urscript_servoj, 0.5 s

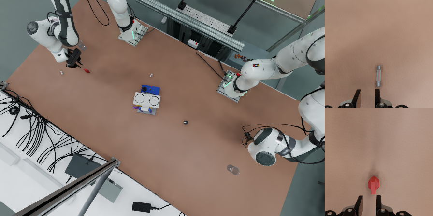R joints -31 5 20 -137 -3 144 -107, 489 -629 113, -1 -1 -100, 99 13 -1, 22. L joints 33 7 -10 -143 32 128 -146, 325 759 91, -41 30 -86, 59 81 0, 23. Camera 594 201 971, -16 -10 -98, -51 86 -1
servoj([-0.5414, 0.0941, 0.3465, -2.3971, -0.0557, 2.5060, -1.8615]) # right
rq_move(192) # right
servoj([0.5844, 0.1150, -0.1724, -2.4908, 0.5561, 2.2403, -2.5500]) # left
rq_move(189) # left

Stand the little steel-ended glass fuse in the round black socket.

servoj([-0.5456, 0.0892, 0.3505, -2.3967, -0.0547, 2.5018, -1.8627]) # right
rq_move(193) # right
servoj([0.5828, 0.1816, -0.1689, -2.4298, 0.5670, 2.2391, -2.5636]) # left
